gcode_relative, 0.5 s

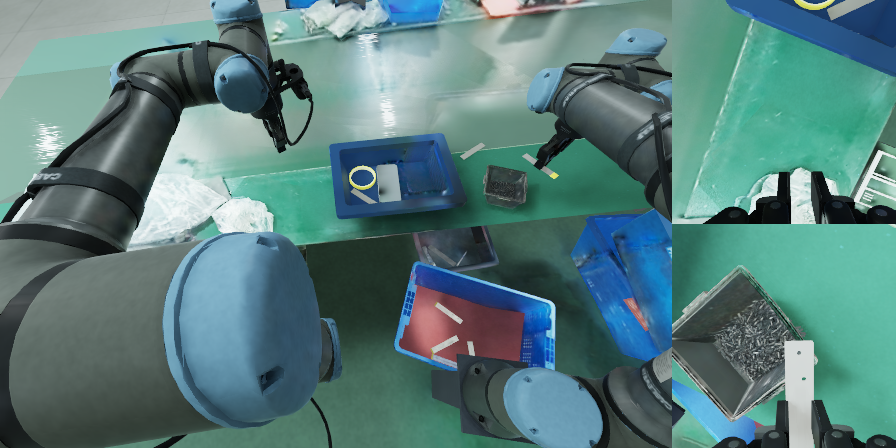R 592 -427 137, -9 3 -100, 64 -76 -8, 18. L 500 282 262, 0 0 -100, -82 -57 0, 17. Camera 23 44 797, 44 11 -89, 12 -99 -7

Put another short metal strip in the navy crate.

T1 G91 G1 X-27.1 Y134.1 Z3.3 A4.5 B3.9 C29.6 S0.3
